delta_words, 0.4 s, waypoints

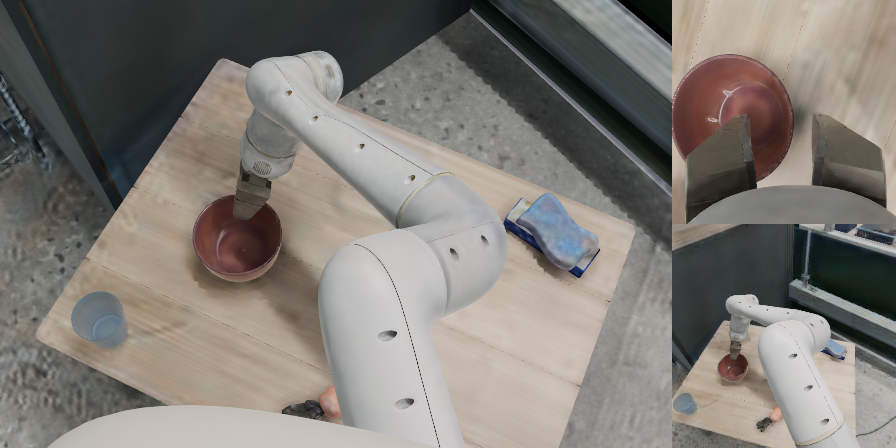R -145 1193 610, -33 94 -13, 10 17 98, 46. Camera 1272, 0 90 43, 100 0 0

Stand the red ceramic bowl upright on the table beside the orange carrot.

R down 27 tipaway 0 close 1
